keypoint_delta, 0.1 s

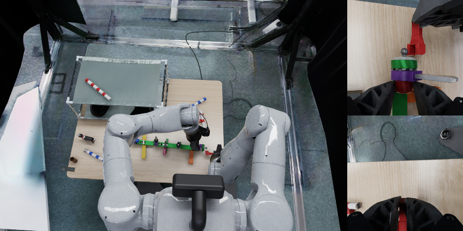R 207 1259 312, 8 86 50, -10 51 -85, 8. L 119 1249 350, 25 92 -29, -10 -27 -96, 20. Camera 1304, 0 92 38, 100 0 0

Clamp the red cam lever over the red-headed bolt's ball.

R499499502499505491501496505 L500500500501503511499497489
